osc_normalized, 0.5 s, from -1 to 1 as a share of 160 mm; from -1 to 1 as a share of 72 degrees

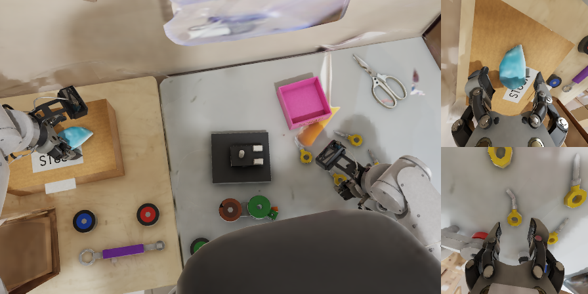R 300 -303 15, 20 15 -97, 59 -80 0, 57. L 487 351 118, 12 -24 -96, -89 -45 0, 84. Camera 183 36 1088, 23 -4 -97, -16 -99 0

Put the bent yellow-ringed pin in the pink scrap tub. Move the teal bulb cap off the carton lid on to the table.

[-0.003, 0.002, -0.031, -0.003, 0.001, 0.001, 1.00, -0.004, 0.016, -0.034, 0.003, 0.002, -0.001, 0.50]
